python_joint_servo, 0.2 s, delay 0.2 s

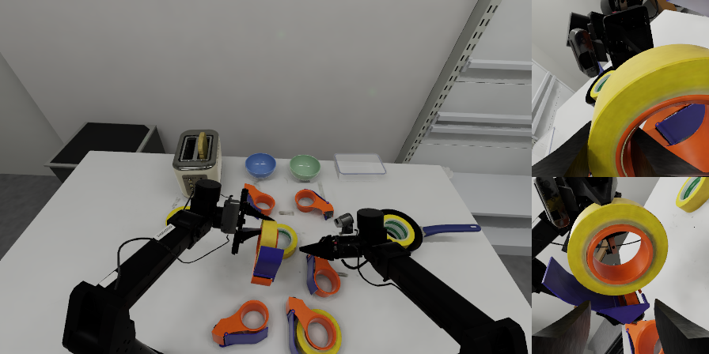R joints 16 87 56 -4 -77 31, 270 -60 186, -5 99 -10, 48 -7 -88, 49. L joints -18 88 69 -9 68 72, 318 38 222, 0 -98 -19, -74 12 -66, 27. Camera -65 38 802, 70 2 -72, 4 -100 2
right.servo_j([0.287, 1.518, 0.976, -0.065, -1.344, 0.536])
right.gripper.move(0.049)
left.servo_j([-0.319, 1.532, 1.206, -0.155, 1.186, 1.264])
left.gripper.move(0.027)

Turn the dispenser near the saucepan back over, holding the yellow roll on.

right.servo_j([0.279, 1.619, 1.251, -0.970, -1.121, -0.298])
right.gripper.move(0.044)
left.servo_j([-0.310, 1.678, 1.548, -1.007, 1.011, 1.843])
left.gripper.move(0.000)
